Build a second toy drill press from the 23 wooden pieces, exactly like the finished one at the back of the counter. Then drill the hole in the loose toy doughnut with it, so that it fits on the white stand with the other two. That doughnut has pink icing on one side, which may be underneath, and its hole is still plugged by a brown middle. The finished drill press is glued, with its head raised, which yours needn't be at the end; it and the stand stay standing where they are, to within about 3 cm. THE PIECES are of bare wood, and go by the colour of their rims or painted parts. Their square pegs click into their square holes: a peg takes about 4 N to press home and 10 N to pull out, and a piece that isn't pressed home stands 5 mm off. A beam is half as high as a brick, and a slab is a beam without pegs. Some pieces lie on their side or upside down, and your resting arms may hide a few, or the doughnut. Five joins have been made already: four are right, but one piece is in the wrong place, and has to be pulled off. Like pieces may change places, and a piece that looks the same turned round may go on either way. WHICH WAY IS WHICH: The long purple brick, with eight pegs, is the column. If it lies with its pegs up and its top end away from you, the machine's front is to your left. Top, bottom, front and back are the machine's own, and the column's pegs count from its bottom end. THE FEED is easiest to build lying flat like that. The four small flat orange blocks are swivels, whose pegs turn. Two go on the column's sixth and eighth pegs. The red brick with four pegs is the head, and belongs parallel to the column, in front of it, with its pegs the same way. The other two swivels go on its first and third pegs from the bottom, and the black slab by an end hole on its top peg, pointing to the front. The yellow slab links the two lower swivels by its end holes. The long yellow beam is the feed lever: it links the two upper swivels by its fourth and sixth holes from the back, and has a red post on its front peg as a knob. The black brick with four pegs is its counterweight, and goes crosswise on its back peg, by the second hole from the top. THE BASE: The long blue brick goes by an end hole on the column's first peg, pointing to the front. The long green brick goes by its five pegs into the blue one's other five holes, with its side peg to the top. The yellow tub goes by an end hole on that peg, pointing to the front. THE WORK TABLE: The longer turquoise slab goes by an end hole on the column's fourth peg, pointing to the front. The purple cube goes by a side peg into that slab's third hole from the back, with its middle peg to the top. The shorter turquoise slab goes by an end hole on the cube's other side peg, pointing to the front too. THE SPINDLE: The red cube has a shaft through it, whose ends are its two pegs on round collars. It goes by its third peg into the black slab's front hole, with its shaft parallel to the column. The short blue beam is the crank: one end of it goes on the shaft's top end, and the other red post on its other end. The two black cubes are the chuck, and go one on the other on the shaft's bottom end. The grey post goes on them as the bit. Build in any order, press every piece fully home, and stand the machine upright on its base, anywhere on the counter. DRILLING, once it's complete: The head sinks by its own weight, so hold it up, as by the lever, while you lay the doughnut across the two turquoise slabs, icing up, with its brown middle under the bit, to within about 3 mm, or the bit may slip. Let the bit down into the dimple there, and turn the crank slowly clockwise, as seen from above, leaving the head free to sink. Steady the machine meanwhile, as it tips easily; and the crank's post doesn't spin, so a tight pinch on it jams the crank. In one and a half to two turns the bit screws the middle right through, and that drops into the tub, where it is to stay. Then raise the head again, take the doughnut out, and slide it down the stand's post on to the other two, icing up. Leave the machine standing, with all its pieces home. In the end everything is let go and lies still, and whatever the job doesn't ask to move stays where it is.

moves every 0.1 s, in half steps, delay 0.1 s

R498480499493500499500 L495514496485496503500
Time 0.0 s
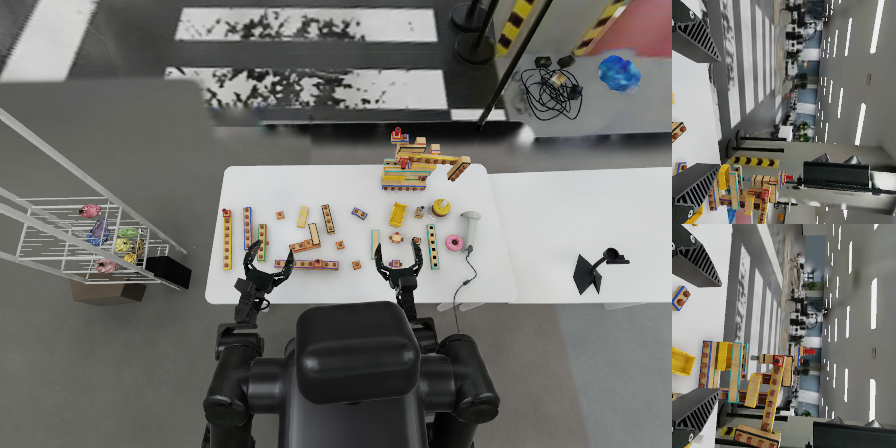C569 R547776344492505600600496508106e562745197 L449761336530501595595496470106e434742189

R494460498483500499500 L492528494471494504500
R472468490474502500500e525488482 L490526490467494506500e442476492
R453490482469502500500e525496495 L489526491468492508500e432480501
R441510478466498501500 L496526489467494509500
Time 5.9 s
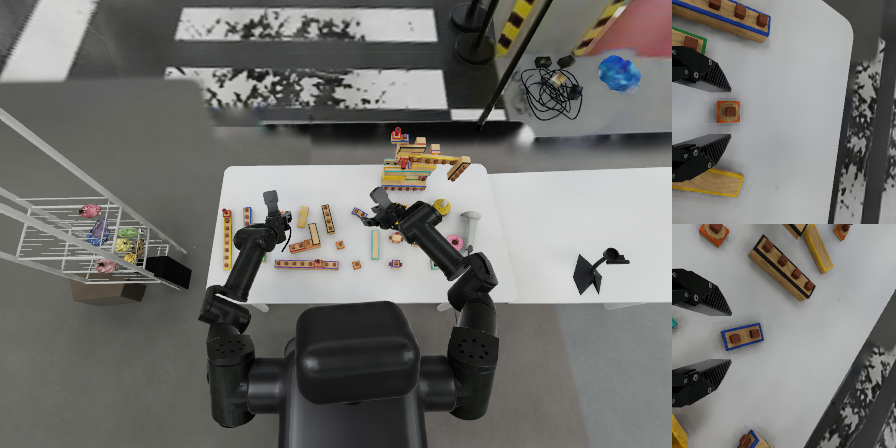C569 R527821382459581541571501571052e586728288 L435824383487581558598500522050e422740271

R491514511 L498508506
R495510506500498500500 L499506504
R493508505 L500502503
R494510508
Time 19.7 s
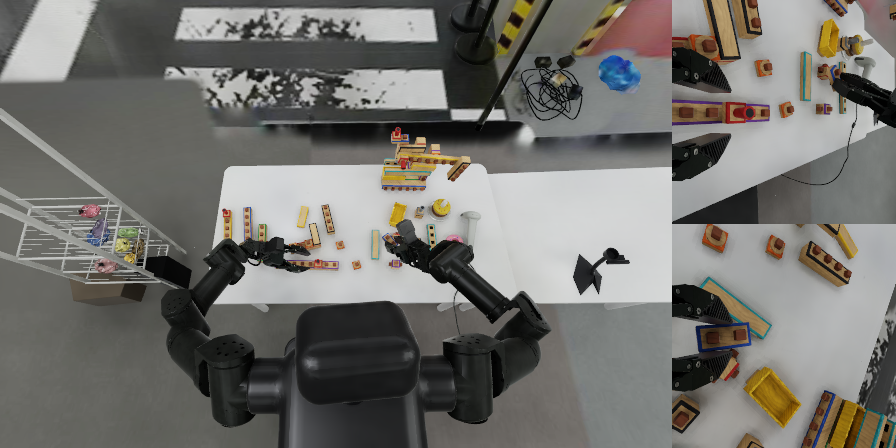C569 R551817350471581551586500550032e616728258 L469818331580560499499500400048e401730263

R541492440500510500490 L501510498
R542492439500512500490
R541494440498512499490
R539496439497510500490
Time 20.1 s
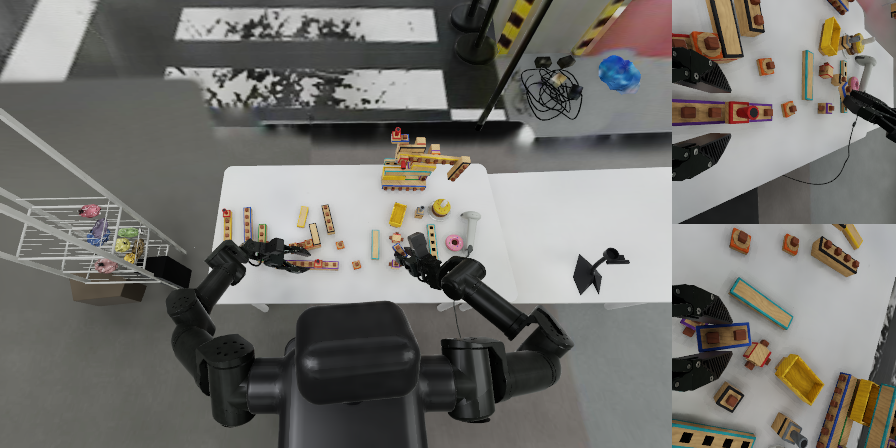C569 R560816339475581554591499542032e623722248 L470820331581559499498500400048e403732264

R539494439499510502490e529462452
R542498439498512499490e525462456
R541504438498512499490
R542508436500512500490
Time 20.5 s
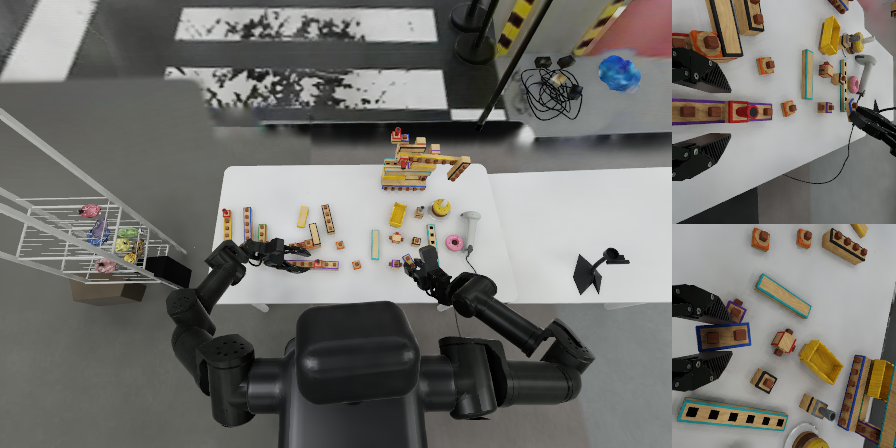C569 R568815328480581556594500535032e629714240 L470820331581559499498500400048e403732264

R541510438498510499490
R531528446496510499490
R523538462497510500490
R518540471500508500490
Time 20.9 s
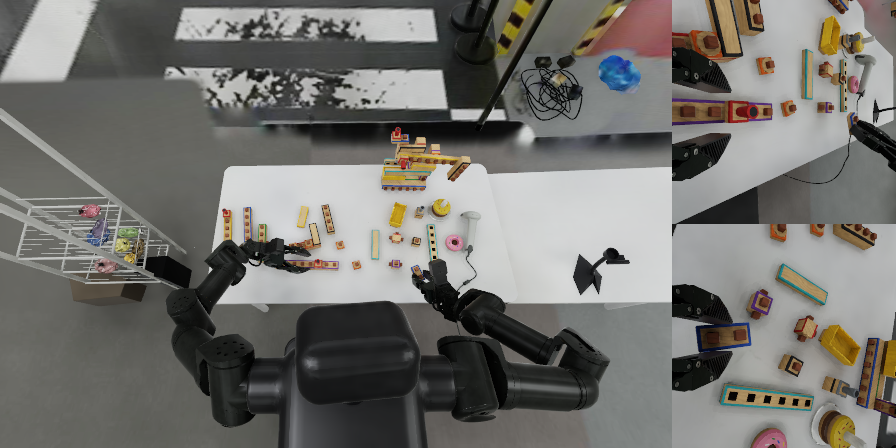C569 R575818318484581557596500527032e632708235 L470820331581559499498500400048e403732264

R511526480
R502524488
R500524497500502500490
R500524497
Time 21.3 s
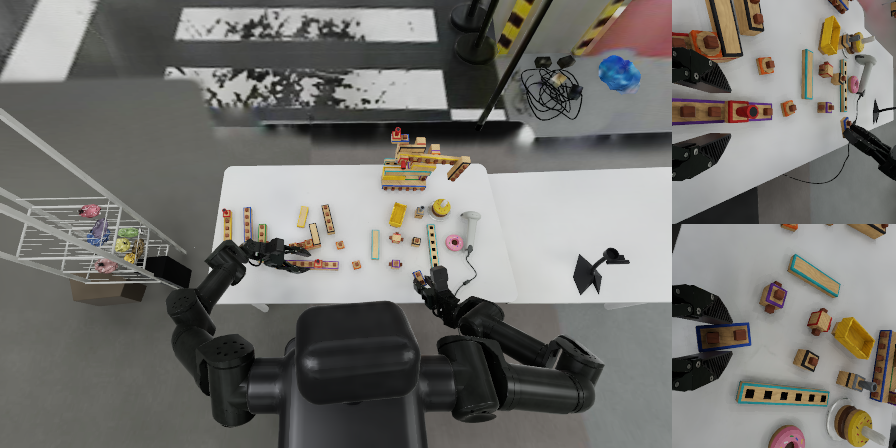C569 R577823315486581557597500524032e631711233 L470820331581559499498500400048e403732264

R500520500
R500514500
R498512499
R498512499
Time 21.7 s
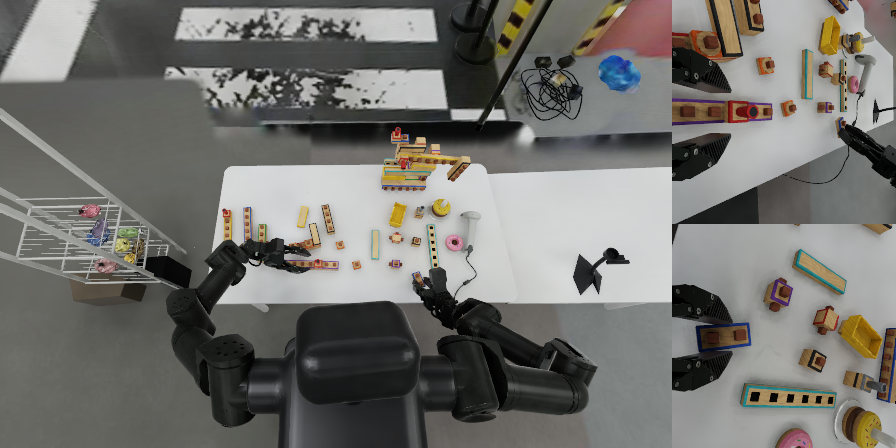C569 R578827315486581558597500523032e629714232 L470820331581559499498500400048e403732264

R498514499
R500516500
R500510500
hold
